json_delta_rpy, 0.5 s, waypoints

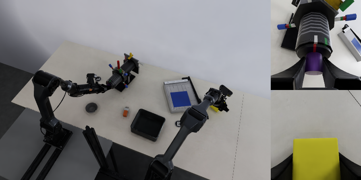R 545 -521 38, 42 -26 -87, -52 -85 1, 60. L 373 162 102, 70 -52 -49, -22 -81 54, 28. Camera -275 -278 1154, 54 21 -82, 36 -93 0

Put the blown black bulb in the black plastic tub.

{"right": {"position": {"x": -2.0, "y": 1.3, "z": 0.9}, "rotation": {"roll": 0.3, "pitch": 0.6, "yaw": 0.1}, "grip": 0.79}, "left": {"position": {"x": -16.6, "y": 5.0, "z": -0.3}, "rotation": {"roll": 1.1, "pitch": -0.3, "yaw": 0.0}, "grip": 0.00}}
